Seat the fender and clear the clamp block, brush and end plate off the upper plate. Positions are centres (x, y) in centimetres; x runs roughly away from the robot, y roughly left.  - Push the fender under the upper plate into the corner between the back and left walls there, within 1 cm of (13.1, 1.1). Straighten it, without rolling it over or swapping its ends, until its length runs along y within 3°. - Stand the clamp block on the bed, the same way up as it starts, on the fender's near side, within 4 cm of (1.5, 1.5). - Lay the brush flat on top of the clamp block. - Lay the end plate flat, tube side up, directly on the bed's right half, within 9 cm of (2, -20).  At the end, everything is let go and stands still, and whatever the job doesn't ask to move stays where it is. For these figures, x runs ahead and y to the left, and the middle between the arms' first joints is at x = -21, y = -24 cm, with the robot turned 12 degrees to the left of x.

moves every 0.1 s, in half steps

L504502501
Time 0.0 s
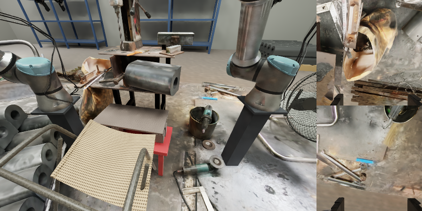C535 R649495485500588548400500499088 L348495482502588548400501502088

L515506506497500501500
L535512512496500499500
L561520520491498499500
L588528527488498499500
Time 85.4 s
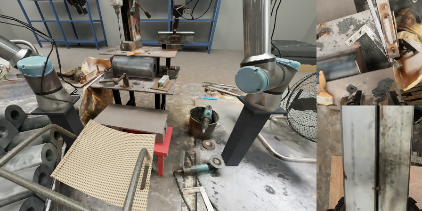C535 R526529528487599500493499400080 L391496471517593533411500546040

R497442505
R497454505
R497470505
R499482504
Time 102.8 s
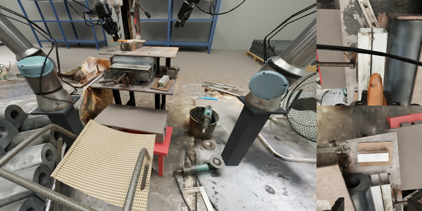C535 R522514441461591516462500407087 L436530461533594493520500598024

L498496496
hold
hold
hold
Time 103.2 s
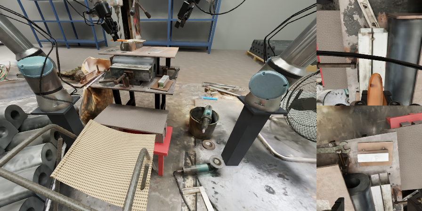C535 R522514441461591516462500407087 L435530461533594492522500597024

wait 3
L505518503
L509562508
L514620512
L510678510
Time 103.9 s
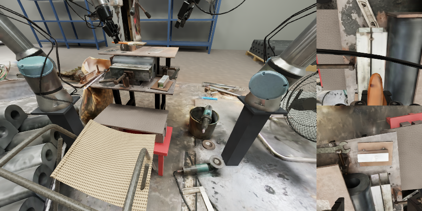C535 R522515441461591516462500407087 L437535462533594493522500597024

L503710502
L492710494
L485676490
L485622490
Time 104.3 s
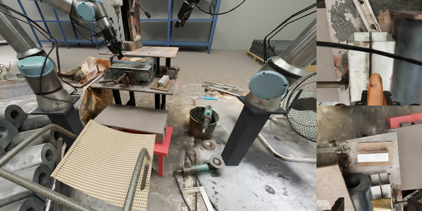C535 R522515441461591516462500407087 L437559462533594493522500598024

L487574491
L492540494
L495522497
L497512498
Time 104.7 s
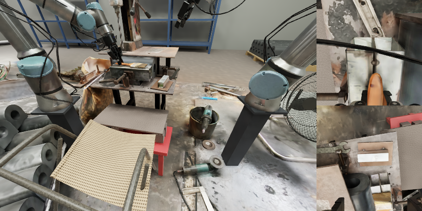C535 R522515441461591516462500407087 L436565461533594493522500598024

L497508501
L497504501
hold
hold
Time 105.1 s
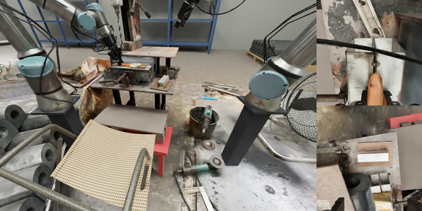C535 R522515441461591516462500407087 L435566461533594493522500598024

hold
L498500499500500500525
L500500500500500500525
L500500500500500500525
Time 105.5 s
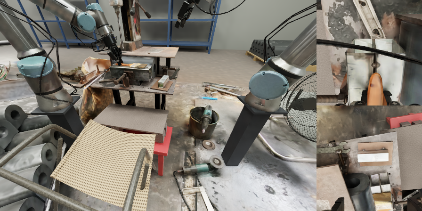C535 R522515441461591516462500407087 L435566461533594492522500598028

L500500500500500500525
L500498500501500498517
L502498501
hold
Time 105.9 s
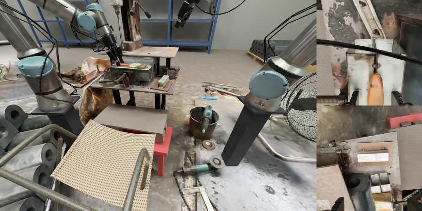C535 R522515441461591516462500407087 L435566461533594492522500598049

hold
hold
hold
hold
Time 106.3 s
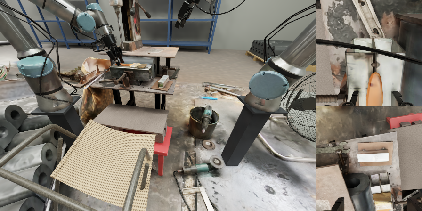C535 R522515441461591516462500407087 L435566461534594493522499598049

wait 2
L497482498
L496462499
L490430500
L488402504
L482376505500500500514
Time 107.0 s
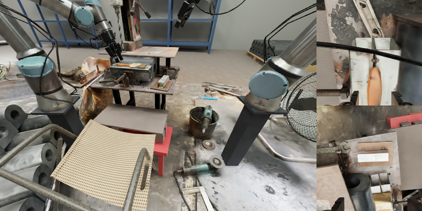C535 R522515441461591516462500407087 L434559461533594493522500598049

L477356506500500500514
L472342505500500500527
L469334506500500500527
L469330506500500500527
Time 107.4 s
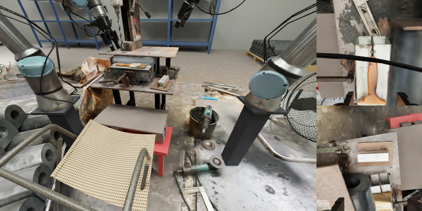C535 R522515441461591516462500407087 L431541462533594493522500598068

L467328506500500500525
L475368505500500500514
L482410502500500500512
L490448500
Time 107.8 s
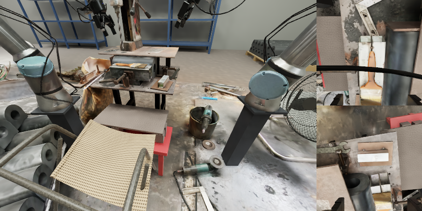C535 R522515441461591516462500407087 L428525463533594493522500598088

L496474499
L498486499
L500492500
L500496500
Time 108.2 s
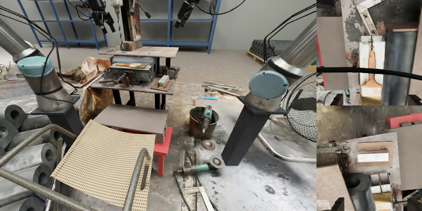C535 R522515441461591516462500407087 L428523463533594493522500598088

hold
hold
hold
hold
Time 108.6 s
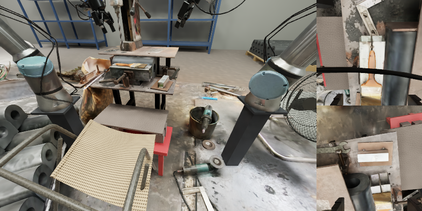C535 R522515441461591516462500407087 L428522463533594493522500598088

hold
hold
hold
hold
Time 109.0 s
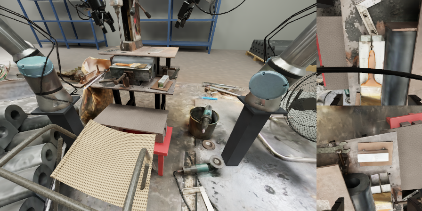C535 R522515441461591516462500407087 L428522463533594493522500598088

hold
hold
hold
hold
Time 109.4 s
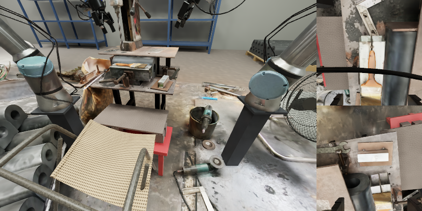C535 R522515441461591516462500407087 L428522463533594493522500598088

done
